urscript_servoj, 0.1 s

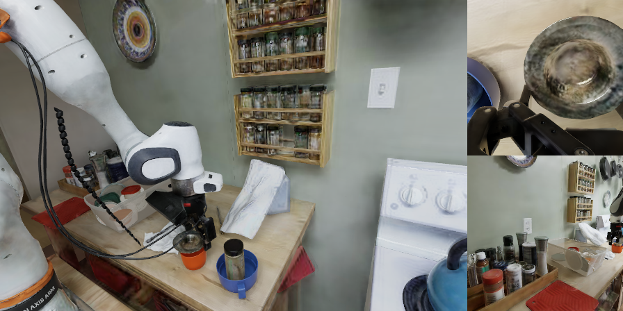R joints -22 -4 -7 -159 -1 156 -14, 335 -185 56, -1 0 -100, 26 97 -1, 83. Camera -64 -598 518, 78 52 -35, 53 -85 -8
servoj([-0.3878, -0.0635, -0.1144, -2.7821, -0.0207, 2.7216, -0.2427])
rq_move(15)

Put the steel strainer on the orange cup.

servoj([-0.3909, -0.0768, -0.1146, -2.7835, -0.0299, 2.7141, -0.2276])
rq_move(131)
